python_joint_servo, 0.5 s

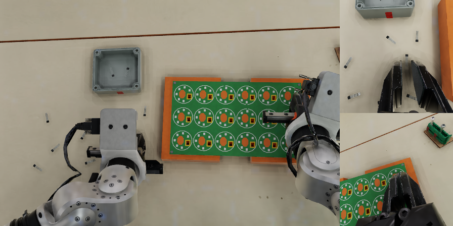R joints -29 -29 11 -11 64 55 -45, 359 -150 46, 77 -2 -64, -3 -100 0, 1. L joints -37 45 -46 -16 -94 29 66, 307 106 12, 65 0 -76, 0 -100 -1, 14. Camera 163 -12 690, 26 9 -96, 1 -100 -8
right.servo_j([-0.509, -0.510, 0.191, -0.193, 1.123, 0.953, -0.785])
right.gripper.move(0.001)
left.servo_j([-0.648, 0.783, -0.802, -0.277, -1.634, 0.509, 1.153])
left.gripper.move(0.014)

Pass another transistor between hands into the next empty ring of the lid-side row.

right.servo_j([-0.500, -0.512, 0.205, -0.175, 1.098, 0.927, -0.754])
right.gripper.move(0.000)
left.servo_j([-0.650, 0.779, -0.805, -0.272, -1.641, 0.514, 1.152])
left.gripper.move(0.000)
